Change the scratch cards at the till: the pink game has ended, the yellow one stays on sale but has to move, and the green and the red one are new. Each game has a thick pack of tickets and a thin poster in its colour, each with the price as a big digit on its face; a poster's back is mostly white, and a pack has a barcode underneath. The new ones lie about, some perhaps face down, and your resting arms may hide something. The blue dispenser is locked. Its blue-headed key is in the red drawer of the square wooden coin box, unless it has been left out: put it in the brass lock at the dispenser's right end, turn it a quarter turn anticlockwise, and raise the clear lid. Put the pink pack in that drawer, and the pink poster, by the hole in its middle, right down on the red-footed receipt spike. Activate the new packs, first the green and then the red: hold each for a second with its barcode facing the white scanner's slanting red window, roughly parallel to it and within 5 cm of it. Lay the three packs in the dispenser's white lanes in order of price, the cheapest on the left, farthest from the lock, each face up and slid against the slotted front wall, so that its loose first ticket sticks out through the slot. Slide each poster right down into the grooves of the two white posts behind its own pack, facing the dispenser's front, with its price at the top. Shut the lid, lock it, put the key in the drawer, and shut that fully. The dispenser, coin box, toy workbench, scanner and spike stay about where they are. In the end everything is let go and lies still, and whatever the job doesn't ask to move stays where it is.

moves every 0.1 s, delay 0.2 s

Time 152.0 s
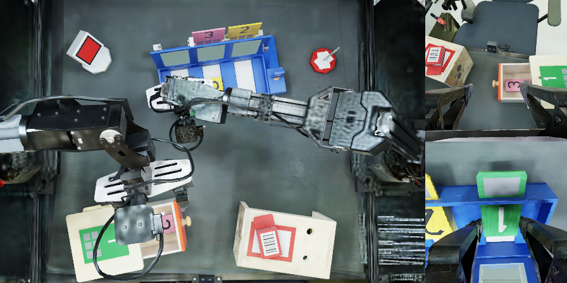C587 R489705294497598517401499486044 L485645226519574435598492520062

R499499487
R499499487
R499499487
R499499487
R499500494500499500490
R500501500500500500490
R500500499500500500514
R500500499500500500511
R500500499500500500507
hold
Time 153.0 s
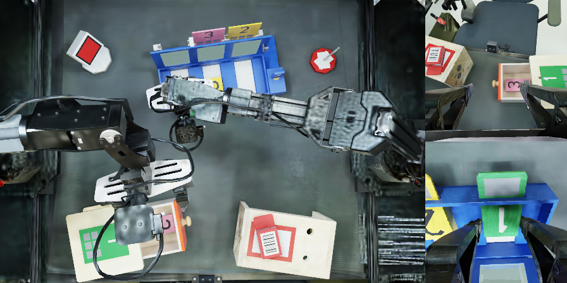C587 R489705294497598517401500486054 L485645226519574435598492520062

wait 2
R499495499
R500490498
R501477497
R502465496
R509456495
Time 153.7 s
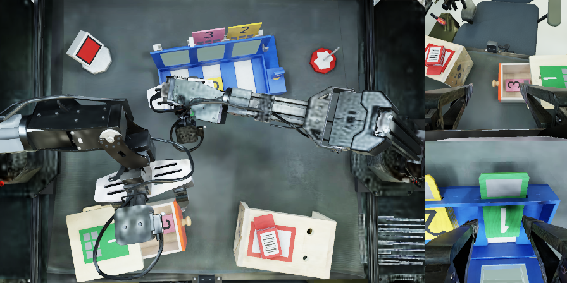C587 R490704293500599517401502486054 L485645226519574435598492520062

R519452494501500503500
R516465497
R521474496
R529478495
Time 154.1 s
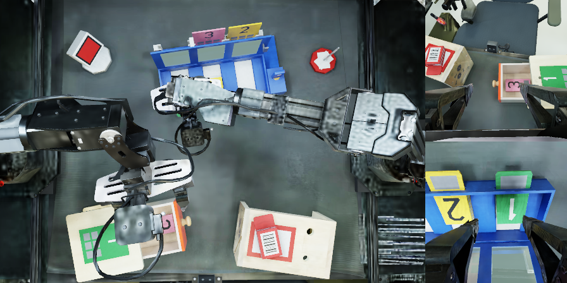C587 R495693291499599517401501486054 L485645226519574435598492520062

R532477495
R533477495 L505500499
R535478495 L511500499
R537479495 L516500498
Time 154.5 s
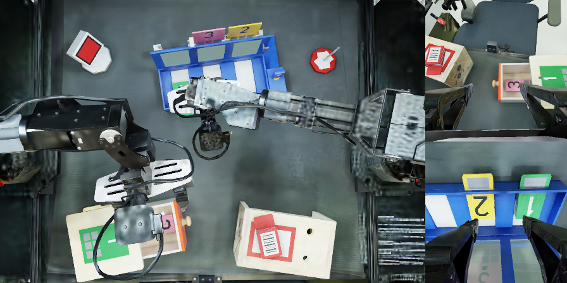C587 R506688288499599516401501485054 L485645227519574436598492520062

R537479495 L527501497
R538481496 L536502496
R538481497 L540502495
R538482497 L541505493
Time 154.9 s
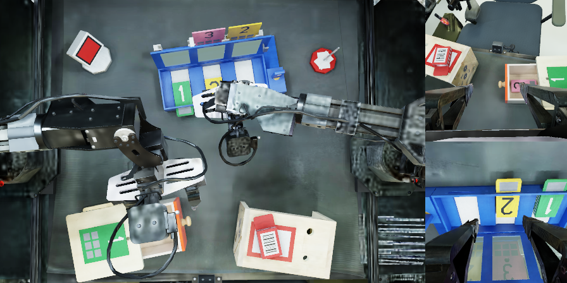C587 R519682285498599516401501485054 L493645227519574436598492520062

R537483497 L542507492
R537484497 L543508492
R526489499 L530506493
R527489499 L529508492
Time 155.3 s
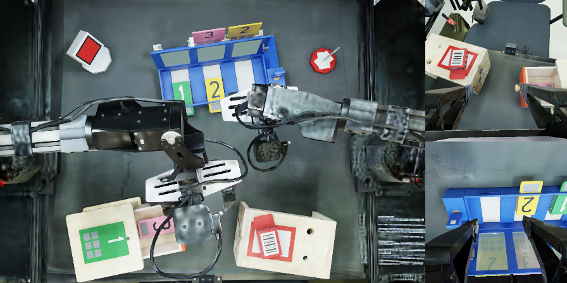C587 R532676283497599517401499486054 L508647226519574435598493520062

R531489498 L532511491
R537487498 L537515489
R527491500 L527510491
R527491498 L525512489
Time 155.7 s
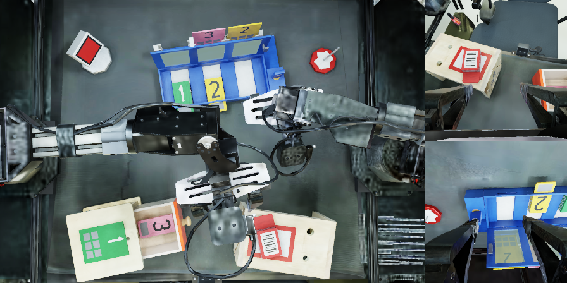C587 R542671281496598517401499486054 L519651224519574436598493520062

R532490497 L528516489
R537488496 L530520487
R526493499 L520512489
R522494499 L514510489501501499500
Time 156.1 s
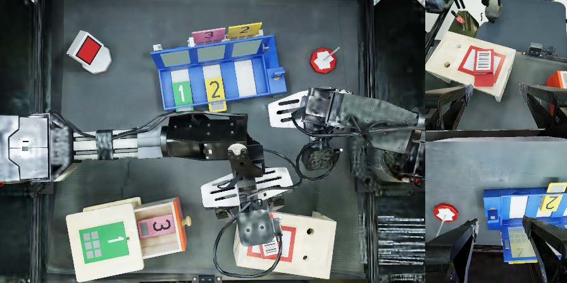C587 R554667279496598517401498486054 L529658222518574435598493520062

R521495499 L511509489
R521495498 L511509489
R518496499 L509507489
R515497500 L508505491
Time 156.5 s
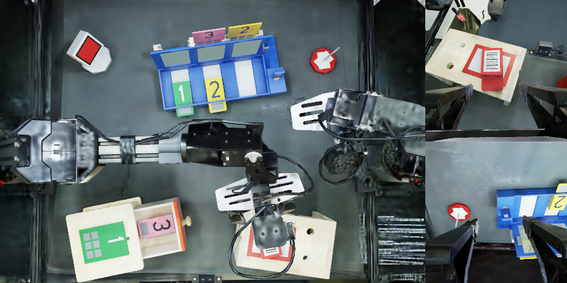C587 R561664278495598517401498486054 L533663219518575436598493519062

R511499501 L506502492
R509500501 L504501492
R508501501 L503499493
R507500502 L503499492
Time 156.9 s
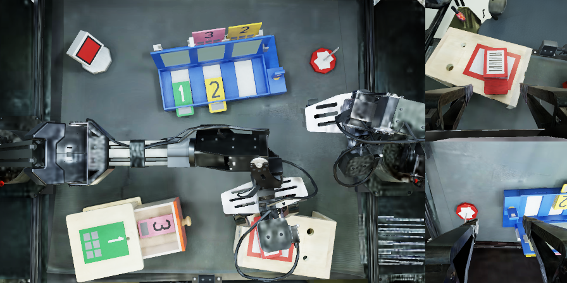C587 R564662277495598517401498486054 L535665218518575436598493519062

R507501502 L502500492
R506501502 L502499492
R506501501 L501499493
R504502502 L501500494
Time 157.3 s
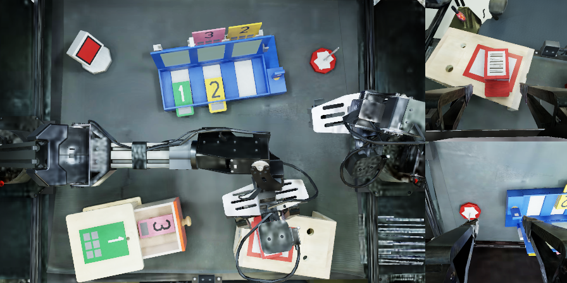C587 R567661277495598517401498486054 L535666217518575436598493519062

R502502502 L501499496
R501503503 L500499496
R500503503 L500498496
R500503502 L500497496
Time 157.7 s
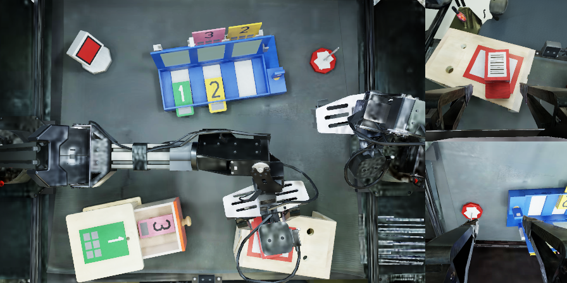C587 R568661277495598517401498486054 L536667217518575436598493519062

R500504503 L500497496
R500503502 L500498497
R500502502 L501497499
L501498500
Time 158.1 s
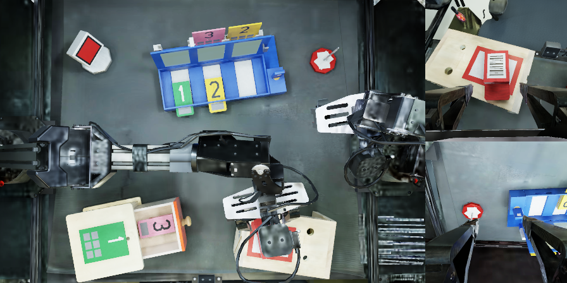C587 R568661277496598517401499486054 L535667215518575436598493519062

hold
hold
hold
hold
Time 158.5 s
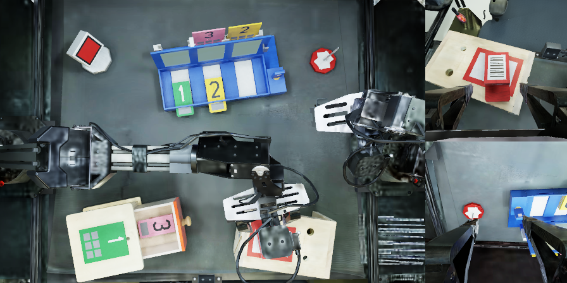C587 R568662277497598517401499486054 L536666215519574436598492519062

L500502498
L500503496
L501507493
L501511489
L501515487
L500518488
L500516490
L500514493
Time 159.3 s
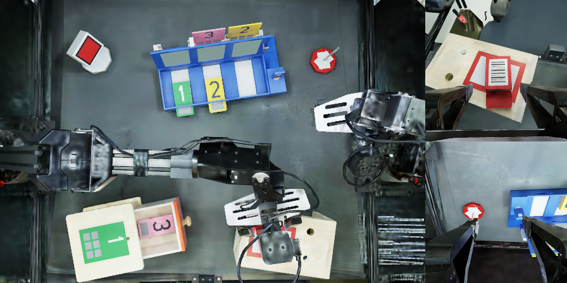C587 R568662277497598517401499486054 L537669211520574436598491520062

L500513493
L500513494
L499513494
L500511494
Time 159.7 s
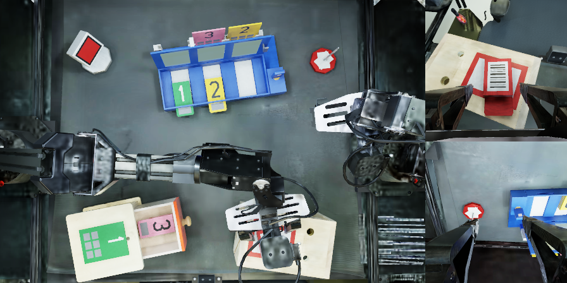C587 R568662277497598517401499486054 L538671209520574436598491520062

L499511495
L499509497
L499506498
L499506499
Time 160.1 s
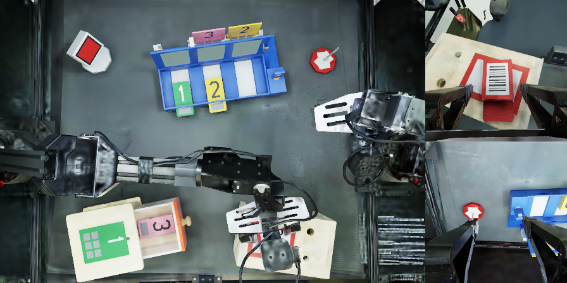C587 R568662277497598517401499486054 L538673208520574436598491520062

L498506499
L498505499500501501470
L498505499500501501470
L499504499500501501482
